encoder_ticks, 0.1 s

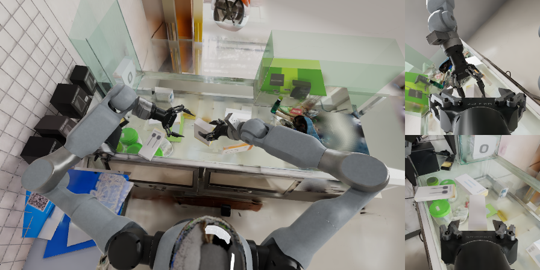R joints -124 -56 80 106 107 -19 -6, 522 35 135, 35 64 -69, 88 -48 1, 76. L joints 145 26 -116 -92 -48 -17 69, 471 101 240, 0 -83 -56, -72 38 -58, 102. Camera 43 18 1038, 44 3 -90, 9 -100 1
642,1413,2958,3251,3267,1827,1982,76,3697,2341,727,1002,1503,1851,2836,102

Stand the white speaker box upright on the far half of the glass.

642,1413,2956,3250,3267,1828,1982,77,3697,2341,727,1002,1503,1851,2836,102
